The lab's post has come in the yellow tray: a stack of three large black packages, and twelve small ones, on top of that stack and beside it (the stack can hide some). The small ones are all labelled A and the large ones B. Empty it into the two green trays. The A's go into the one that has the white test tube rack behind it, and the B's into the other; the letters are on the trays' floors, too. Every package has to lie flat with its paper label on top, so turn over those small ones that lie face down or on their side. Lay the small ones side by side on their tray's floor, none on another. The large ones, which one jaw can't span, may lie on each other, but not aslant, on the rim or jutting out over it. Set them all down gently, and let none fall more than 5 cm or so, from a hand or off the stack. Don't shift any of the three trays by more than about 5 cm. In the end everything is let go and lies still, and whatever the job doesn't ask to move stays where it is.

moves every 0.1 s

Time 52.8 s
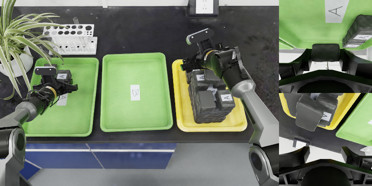C561 R552667377491577564406514470081 L422702374503565576400504501053

R534514499492523506500 L485518496496497504490
R533514498492522505500 L490526496496500505490
R530513498493520504500 L493529495497501504490
R527513497493517503500 L495529496497502504490
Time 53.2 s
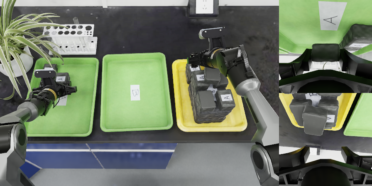C561 R559666377497578562400503492081 L420708373500566575400503498053

R521514498494511500500 L496520496498502503490
R520514497494510499500 L496516497498502503490
R520514497494510499500 L497514497499503503490
R521514497494511499500 L497515497499503504490
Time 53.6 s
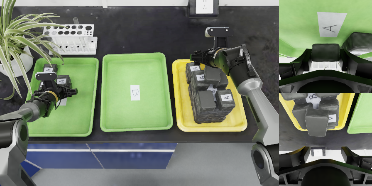C561 R562666377500579562400499501081 L420711373500567575400503497053

R522514497494510499500 L498515497498503504490
R521514498494509499500 L498515497498503504490
R517514498494507498500 L499513499499503503490
R514514498494504497500 L501511501500504503490
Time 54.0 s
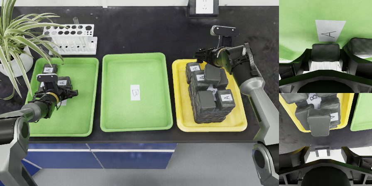C561 R565666377503579561401495510081 L419714373500567575400503497053

R512515497494502496500 L501508501500503503490
R512516497494502495500 L500507500499503503490
R512517497494502495500 L500505499499503503490
R511516497494502495500 L501504499499504504490
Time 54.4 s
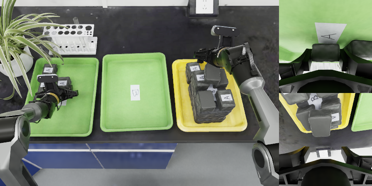C561 R566667377504580560401497511081 L419715374499566575400503497053

R509514498495501496500 L501504499499504503490
R506509498497501497500 L501504499499504503490
R504504499 L501503499499503503490
R502502499 L500502500500502502490
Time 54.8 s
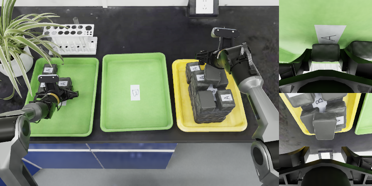C561 R568669377507581558401500512081 L420716373500567574400501499053

R501502499
R500502499
hold
hold
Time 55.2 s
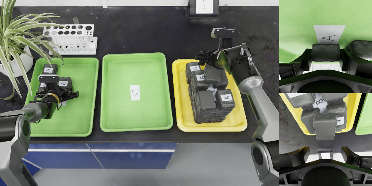C561 R568669377507582557401500512081 L420716374500567575400500500053

hold
hold
hold
L500500499500500500514
L500500499500500500510
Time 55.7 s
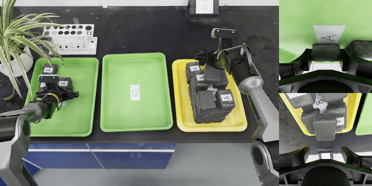C561 R568670376507582557401500513081 L420716374500567575400500500058

R500511499 L500500499500500500508
R499522499499499500500
R499530500
R498530503
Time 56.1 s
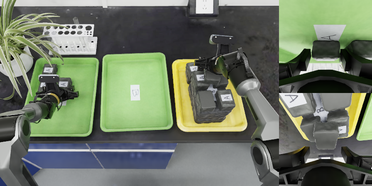C561 R568677375508583555401501512081 L420716374500566575400500500062

R498527505
R498523505
R498511504502500501460 L500490498
R498502504502500501460 L500481497
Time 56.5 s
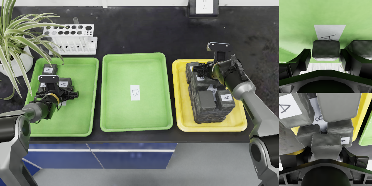C561 R568685375508583555401501513060 L420714373500566575400500500062

R498496504503500501460 L500474497499499499500
R498494504503499501460 L500473496498497498500
R498485504503499501460 L497478498497491493500
R498476503502499500460 L495482500497485490500
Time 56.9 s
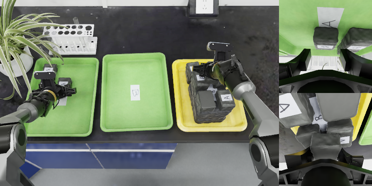C561 R568684375508583555401501513053 L419707372499568574400504495062

R493468504502501504490 L497487501496481487500
R488464504502502507490 L500491501495481485500
R475471505501503515490 L504493500495481484500
R464479506500504520490 L506494499495481483500
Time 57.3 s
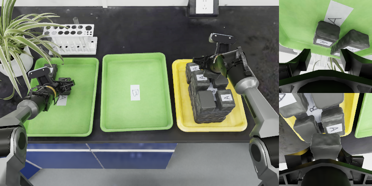C561 R565676377503583555402492517053 L419705372494572570405518473062

R456487507498504524490 L509495498495482482523
R452492507496504525490 L512495498494483481523
R450494505495504526490 L516495497494484481512
R448493503495504526490 L519495497493485481500
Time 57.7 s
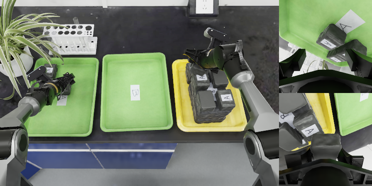C561 R554676379488585552407473523053 L421704371495576565417533455084

R448493501494504527490 L523495496493486480500
R448492500494503527490 L525495496493487479500
R448492498492503527490 L528494495493488478500
R448491496491503526490 L531493495493489478500
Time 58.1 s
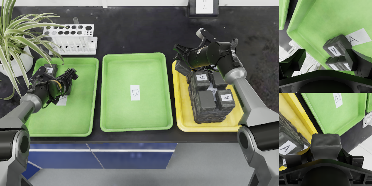C561 R539678380468583545419451533053 L429702370503581559436547439084

R447491494490503526490 L534492494492490478500
R448491492489502526490 L537491494491490477500
R449491490488502526490 L540489493491491476500
R449491489487502526490 L542487492491492476500
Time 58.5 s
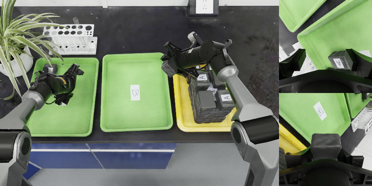C561 R526680379452580537434440545053 L439699369515582555456555429084

R450490487486502526490 L545485491491494475500
R451489486485501526490 L546483491490495475500
R453489485484501525490 L548481490490496474500
R454488484484501525490 L549478489490497474500
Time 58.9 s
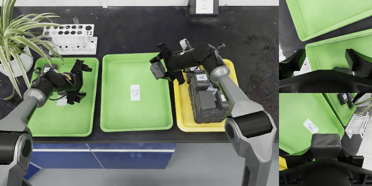C561 R515684376438573527450436558053 L451694368531580551477558422084

R464485486489500520490 L538484490492499481500
R466484486488500519490 L538482489491500481500
R465485484486500520490 L541479488491501479500
R469484485488499518490 L537481488492502481500
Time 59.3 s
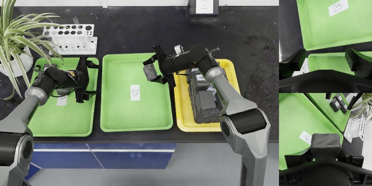C561 R507686375429567521462438568053 L460689368543576549490557419084

R467483484487499519490 L540478487491503479500
R466482483486499520490 L543474486491503477500
R469480484487499519490 L540476486491503480500
R470480484487499519490 L541475484491504480500
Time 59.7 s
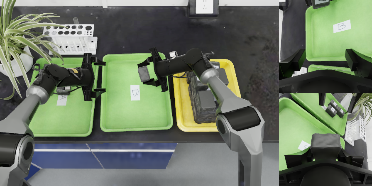C561 R502689374423561517472443577053 L468683367554570546500554416084

R472479484487499519490 L539474484492505480500
R473478484488498518490 L538474483492505480500
R476478484490497516490 L533477484493505482500
R477477484490497516490 L531479484493506484500
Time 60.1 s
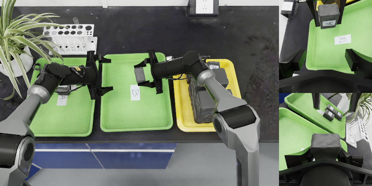C561 R498691373418556514479449583053 L475678366562564545508551415084

R478476484491497515490 L529481484493506485500
R479474485492497515490 L527482484494507486500
R480474484492497515490 L526484484494507486500
R481474484493496514490 L525484485494507487500
